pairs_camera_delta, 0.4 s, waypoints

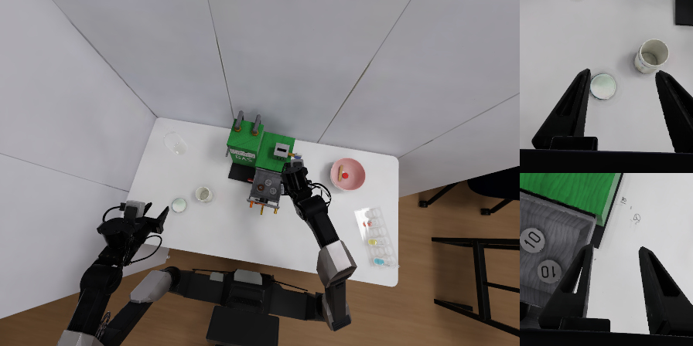R 123 31 804, 0 -28 96, 100 -4 -1, 37. L -339 115 706, 14 -55 83, 98 17 -5, 58. Camera 952, 0 -27 -96

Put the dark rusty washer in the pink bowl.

R: position x=-49 y=+10 z=-7 rotation rx=+0.6 ry=-0.2 rz=-0.3 grip=+1 | L: position x=+0 y=+0 z=+0 rotation rx=-0.1 ry=+0.1 rz=-0.1 grip=+1
